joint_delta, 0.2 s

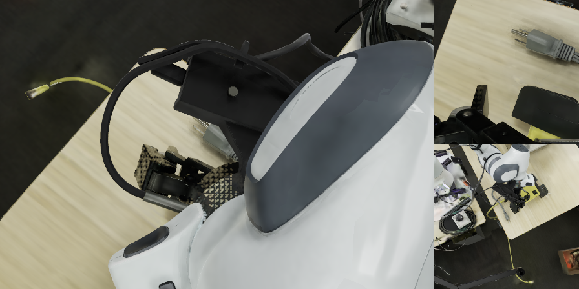R joints -41 10 -2 -143 -51 145 -16, 363 290 91, 38 -27 -89, -89 -36 -27, 87. Camera 288 388 631, 16 -21 -96, -80 -60 0

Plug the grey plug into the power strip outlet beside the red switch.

R410486565471370533447500
